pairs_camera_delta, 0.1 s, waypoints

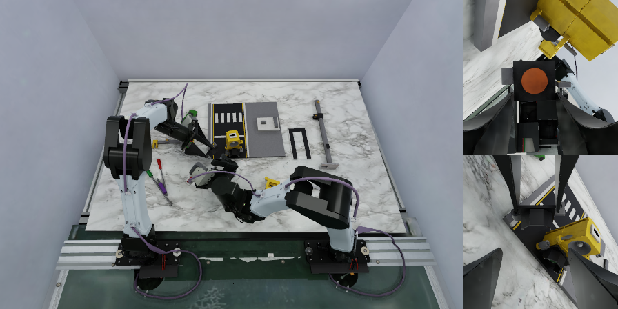R -49 30 855, -41 -68 61, 56 -71 -42, 69. L -91 -15 880, 82 39 42, 55 -72 -41, 43. Camera 840, 0 -49 -87

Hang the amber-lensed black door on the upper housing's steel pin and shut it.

R: position x=-12 y=-18 z=+13 rotation rx=+0.1 ry=+0.1 rz=-0.1 grip=+1 | L: position x=+0 y=-1 z=+1 rotation rx=+0.3 ry=-0.1 rz=+0.6 grip=-43
